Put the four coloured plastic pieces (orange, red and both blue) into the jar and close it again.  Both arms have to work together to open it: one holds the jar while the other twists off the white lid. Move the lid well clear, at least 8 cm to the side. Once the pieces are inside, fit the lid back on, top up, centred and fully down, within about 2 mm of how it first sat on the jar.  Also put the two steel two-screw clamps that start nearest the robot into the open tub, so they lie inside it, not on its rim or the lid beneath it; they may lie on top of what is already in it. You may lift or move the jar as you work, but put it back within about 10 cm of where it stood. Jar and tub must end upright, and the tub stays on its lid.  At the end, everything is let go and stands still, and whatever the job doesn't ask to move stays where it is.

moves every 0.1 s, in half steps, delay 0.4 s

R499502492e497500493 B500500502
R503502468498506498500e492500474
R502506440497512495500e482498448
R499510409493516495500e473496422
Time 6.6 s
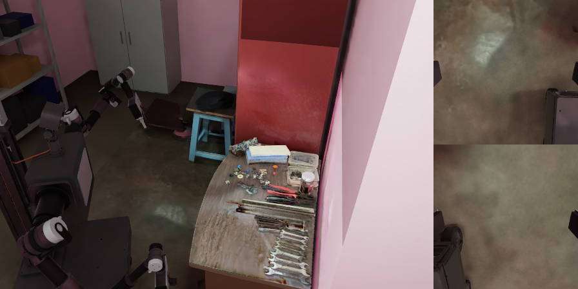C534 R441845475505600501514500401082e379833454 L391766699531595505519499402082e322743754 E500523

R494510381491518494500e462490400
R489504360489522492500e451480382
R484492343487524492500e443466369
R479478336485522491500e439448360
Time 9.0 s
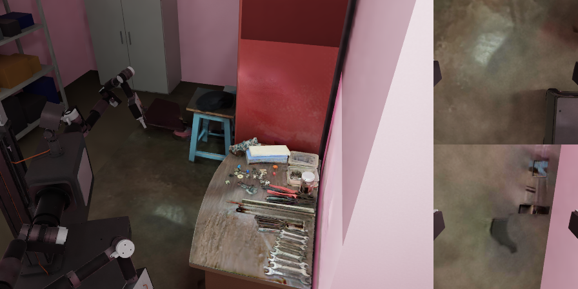C534 R442783408531586459490460409082e357718374 L391766699531595505519499402082e322743754 E500523

R503494505
R503494505
R503496505
R501498504
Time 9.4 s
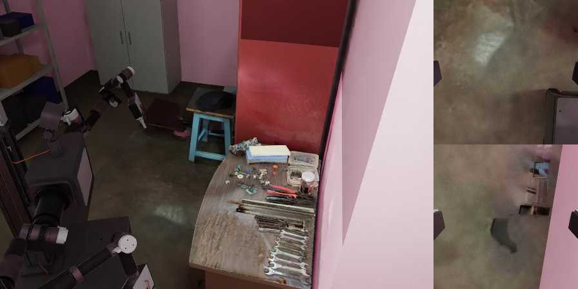C534 R442782410531586459491460409082e359714375 L391766699531595505519499402082e322743754 E500523

hold
R512490502497500495500e505492505
R541468507493500485500e520470516
R581438524487498471500e541446531
R617410552483494459500e566424552
R644392597484486451500e587414576
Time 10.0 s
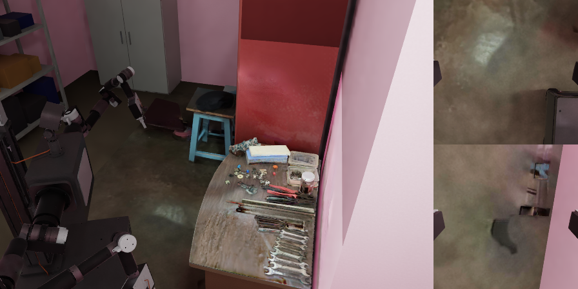C534 R443782411533585459491460409082e360713376 L391766699531595505519499402082e322743754 E500523

R658388657489474445500e607414597
R655396723495462444500e622424620
R631418790505450448500e632444642
R594448845516440456500e632468656
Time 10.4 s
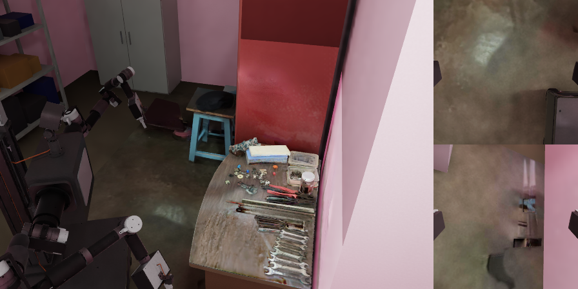C534 R463766419554570453482455413082e370702385 L391766699531595505519499402082e322743754 E500523

R538484715511462482500e577488596
R505500720515460486500e569504595
R480504832529440483500e595518643
R471516728519458493500e564516600
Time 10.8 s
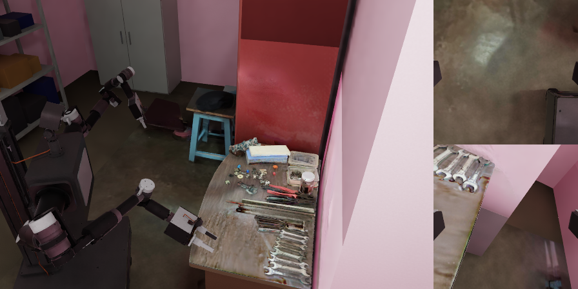C534 R495745471589539476491463408082e395688410 L391766699531595505519499402082e322743754 E500523

R446524698518464499500e550524590
R411522767530448501500e560538622
R381528770532446505500e554544625
R397524687523462508500e537540594
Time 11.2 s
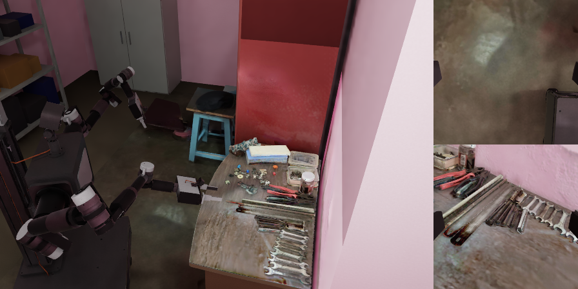C534 R497743523595528511518476405082e412688433 L391766699531595505520498402082e322743754 E500523

R433514608511476506500e519524554
R475506538504492503500e506510521
R495502507
hold
